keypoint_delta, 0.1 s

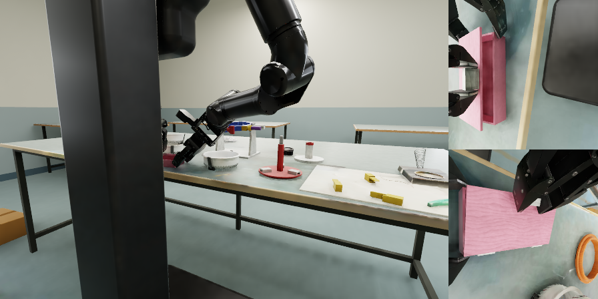R -172 205 850, -64 74 21, 31 1 95, 78. L -249 146 848, 11 93 36, -95 -1 31, 28. Camera 212, 0 18 98, 100 0 0

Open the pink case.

R501501500514500540489499462 L512478532493512466485511469
